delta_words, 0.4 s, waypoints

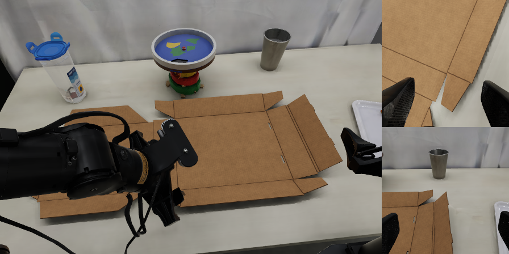R 327 343 256, -4 25 97, 100 -2 5, 99. L -46 415 210, 31 88 36, 44 21 -88, 67. Camera 548, -1 78 63, 100 2 0

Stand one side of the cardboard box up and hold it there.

L right 75 down 38 near 1 tipnear 1 cw 10 tipleft 9 close 9
